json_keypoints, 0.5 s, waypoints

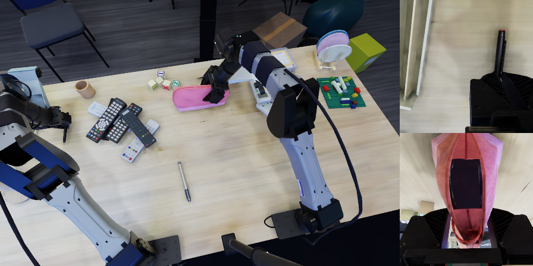R 505 -28 50, 3 50 -86, -100 -1 -4, 52. L 486 522 23, 23 2 -97, 0 -100 -2, 12. Camera 71 74 661, 40 -8 -91, -19 -98 0
{"right": {"points": [501.3, -88.7, 153.4, 541.2, -27.9, 51.2, 468.8, -28.4, 48.4]}, "left": {"points": [457.9, 519.7, 139.9, 485.9, 505.6, 22.9, 486.0, 538.0, 23.5]}}

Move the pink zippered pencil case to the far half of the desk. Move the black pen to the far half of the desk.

{"right": {"points": [499.5, -90.2, 153.4, 522.7, -28.4, 51.5, 485.6, -29.1, 49.4]}, "left": {"points": [457.9, 518.9, 139.6, 485.7, 511.7, 22.6, 485.7, 531.7, 23.1]}}
